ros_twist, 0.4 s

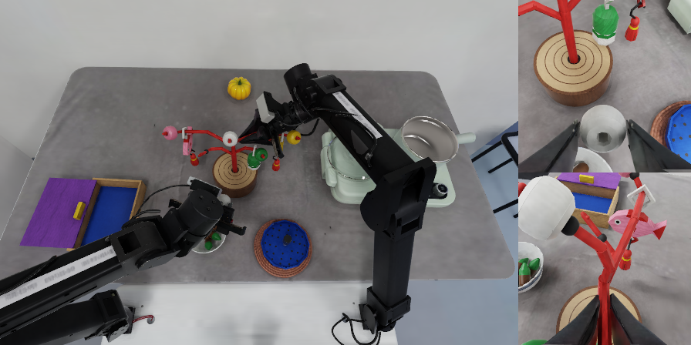R 390 14 202, -15 82 -55, 98 19 2, 8. L 233 65 169, 64 -34 -69, -41 -91 6, 33. Camera 0 6 770, 46 -4 -89, -1 -100 4

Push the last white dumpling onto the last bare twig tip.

right_twist: {linear: {x: 0.000, y: 0.000, z: 0.000}, angular: {x: 0.00, y: 0.00, z: 0.00}}
right_gripper: {position: 0.000}
left_twist: {linear: {x: 0.066, y: 0.082, z: 0.052}, angular: {x: 0.05, y: -0.18, z: -0.01}}
left_gripper: {position: 0.030}
